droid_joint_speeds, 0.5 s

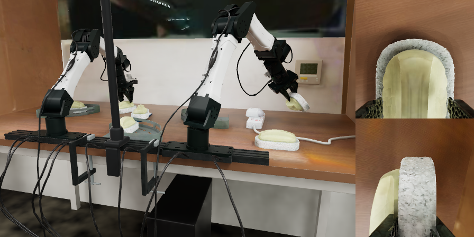R joints -29 116 89 -22 12 -55, 458 -530 126, 46 -48 -75, 22 -75 62, 20. L joints 3 138 120 -54 6 18, 543 266 60, 32 -9 -94, -26 -97 0, 51. Camera -749 -422 288, 93 29 -22, 30 -95 0

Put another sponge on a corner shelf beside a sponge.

[0.01, 0.01, 0.01, 0.00, 0.00, 0.01, 0.91, 0.00, 0.03, 0.01, 0.02, 0.00, 0.00, 0.40]
